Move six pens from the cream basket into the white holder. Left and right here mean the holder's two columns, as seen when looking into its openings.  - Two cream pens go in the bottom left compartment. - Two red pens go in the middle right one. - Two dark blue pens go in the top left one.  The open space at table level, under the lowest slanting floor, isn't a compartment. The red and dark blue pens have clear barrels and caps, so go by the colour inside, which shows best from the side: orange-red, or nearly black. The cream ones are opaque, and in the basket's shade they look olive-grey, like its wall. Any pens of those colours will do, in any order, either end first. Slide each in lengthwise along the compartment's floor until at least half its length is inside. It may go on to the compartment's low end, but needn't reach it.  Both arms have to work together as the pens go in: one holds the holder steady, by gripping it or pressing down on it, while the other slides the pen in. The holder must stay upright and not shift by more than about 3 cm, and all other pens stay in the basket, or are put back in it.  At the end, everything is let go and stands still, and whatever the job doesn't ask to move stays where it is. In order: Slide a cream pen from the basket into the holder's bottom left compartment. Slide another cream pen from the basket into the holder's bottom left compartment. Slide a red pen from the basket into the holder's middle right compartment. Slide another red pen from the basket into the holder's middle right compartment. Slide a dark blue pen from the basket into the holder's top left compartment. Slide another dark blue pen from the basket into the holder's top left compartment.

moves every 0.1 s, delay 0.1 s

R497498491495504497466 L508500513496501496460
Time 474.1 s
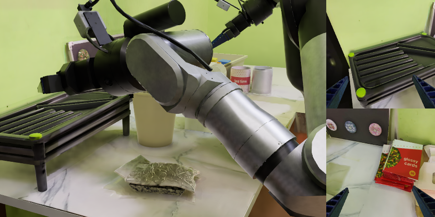C516 R538549597419559507510503599103e648522563 L453547438430526567569502572103e548554358

R494494482490508495466 L517501525492502491460
R495494485493505496480 L515497523494502494460
R496496487494504496500 L515498521493502495460
R495497485492507495500 L519501526491502492460
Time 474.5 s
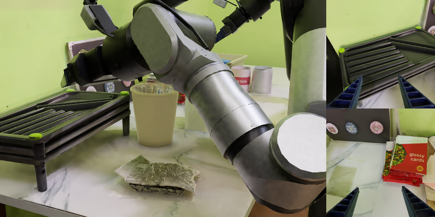C516 R536547592424565507522515596070e646517565 L459548446435541564570501571042e537550360

R494495484492506496500 L520497528492503493473
R495496484492505496500 L521498527492502493489
R495495484492506495500 L523499527491502492500
R494495484492506495500 L523498528491502493500
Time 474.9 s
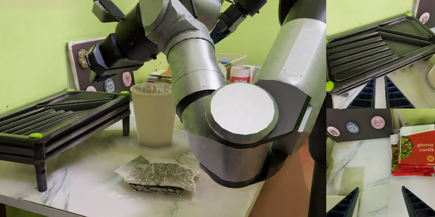C516 R534545585429570505533526591070e643510567 L468548457442556559572500570016e520543367

R494495484492506495500 L523499527492502493500
R495495485492507495500 L525499527492502493500
R495495485492507495500 L525499527491501493500e466466536
R495495485492506496500 L525499528491502493500e470463538
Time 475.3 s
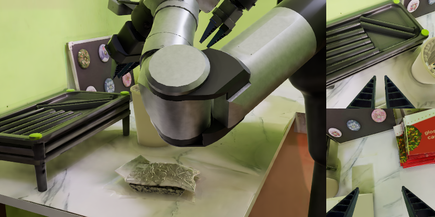C516 R532543578435576503544534583070e639499568 L478548469451569553573499569016e505533382

R495495486492506496500 L523499525491502493500
R494495486492507495500 L525500526491501492500
R494495486492507495500 L525500526491501493500e486473544
R496495488492508496500e486504505 L525500526492501493500e490469540
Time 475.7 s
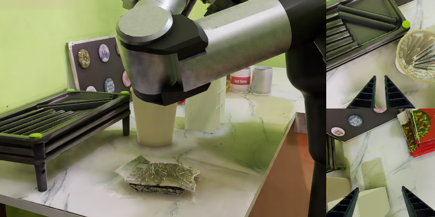C516 R530542572441581500555541573070e634491569 L489548479460581544574500568016e497522400

R494494484491507496500 L523500525492501493500
R493494484491506496500 L525501525491501492500
R493493484492506496500 L524500525491500492500e501472538
R494494486493506497500 L521499522492500494500e504474533
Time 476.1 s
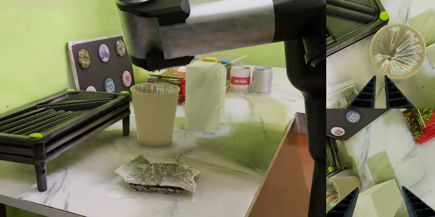C516 R528540566446584495565545561070e627495571 L499548490471590533574499567016e495513415

R495495491495504498500 L513500515495500496500
R496496489493505497500 L505500506
R495495485491507496500 Le499485495
R494495485492506496500 Le499481492
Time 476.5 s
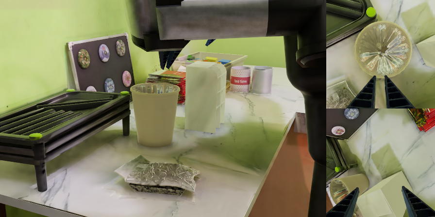C516 R527538561450586490572548550070e622497572 L503548493475592530575499567016e496507422

R496497492496503498500
R497497494497502499500
R498497493496503498500 Le500485494
R497498492496503498500 Le500479492
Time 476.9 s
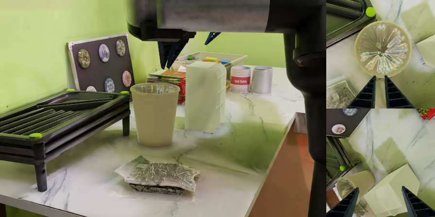C516 R525537557452587487576548543070e617498573 L503548493475592530575499567016e496503420

R497498493496503498500 L498500500
R498498493496503498500
R498498493496503498500 Le501481493
R498498494497502499500 Le502477492
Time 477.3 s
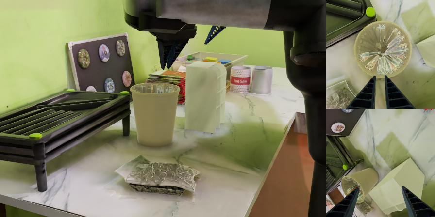C516 R524536555454588484579548537070e615499573 L503548494475592530575499567016e496499419

R498498496 L498499499
R499499499
hold
hold
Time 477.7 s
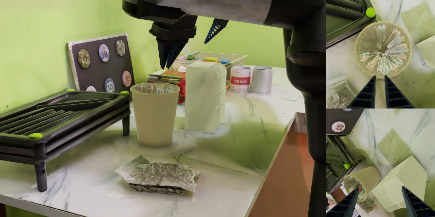C516 R524536554454587484580549536070e614499573 L502548493474592529574500567016e496495417

hold
hold
hold
hold
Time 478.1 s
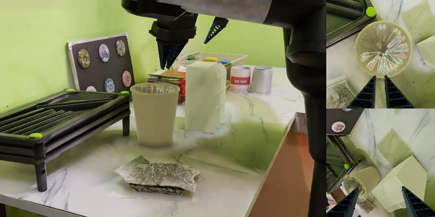C516 R524536554454587484580549536070e614499573 L502548493474592530574499567016e496494417

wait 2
L497502502499493498506
L494505503499485495506
L492506503498482495500
L491506503498482495500e504491509
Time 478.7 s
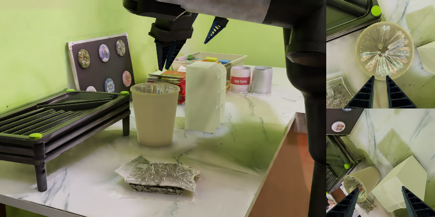C516 R524536554454587484580549536070e614499573 L500550494474594524561497579021e497494420

L491506503498483494500e504489508
L489505503499483495500
L491505504499482495500
L492505503498482494500
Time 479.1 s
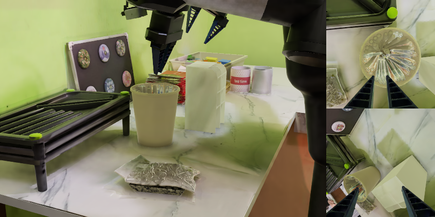C516 R524536554454587484580549536070e614499573 L497552496477596516539494592021e498492424

L492506503498483494500
L491506503498483495500e505494510
L492506503498482495500e505492510
L490505503498482495500
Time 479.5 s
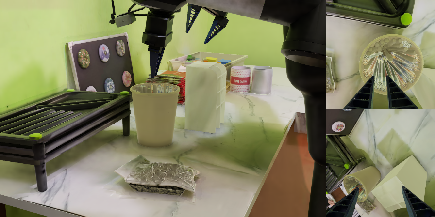C516 R524536554454587484580549536070e614499573 L494554497482598508513494599021e499492429

L491506503498482494500
L491506503499482494500
L495503502499490497500
L496503501499491497500e504495506
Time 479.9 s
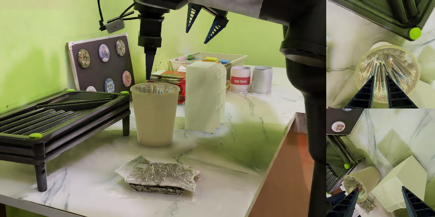C516 R524536554454587484580549536070e614499573 L491556498488599504491495599021e501492433

L496505502499489496500e505495507
L492503502499489497500
L494504502499489497500
L494504502499488497500
